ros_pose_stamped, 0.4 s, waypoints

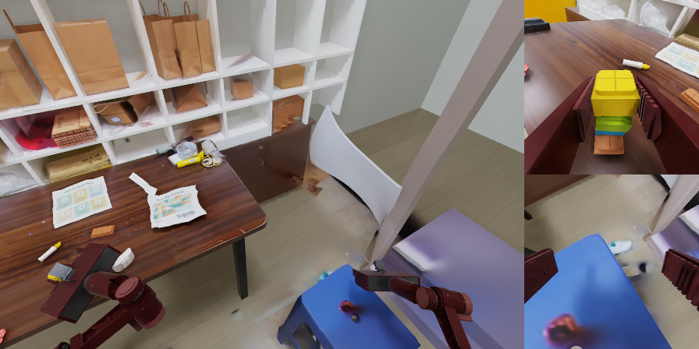R 610 -390 -154, 61 2 -79, -1 -100 -4, 92. L 493 511 71, 31 86 -41, 95 -26 16, 31. Base. Camera 182 1 692, 75 -1 -66, -1 -100 1
right_pose: {position: {x: 0.6096, y: -0.3899, z: -0.1538}, orientation: {x: -0.946, y: 0.013, z: -0.322, w: 0.017}}
right_gripper: {position: 0.0920}
left_pose: {position: {x: 0.4934, y: 0.5109, z: 0.0706}, orientation: {x: -0.640, y: -0.542, z: -0.472, w: 0.271}}
left_gripper: {position: 0.0312}
base: {forward: 0.0000, left: 0.0000, turn_left: 0.000}

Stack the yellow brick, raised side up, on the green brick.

right_pose: {position: {x: 0.6103, y: -0.3898, z: -0.1533}, orientation: {x: -0.946, y: 0.014, z: -0.324, w: 0.017}}
left_pose: {position: {x: 0.4943, y: 0.5078, z: 0.0685}, orientation: {x: -0.641, y: -0.534, z: -0.473, w: 0.284}}
left_gripper: {position: 0.0255}
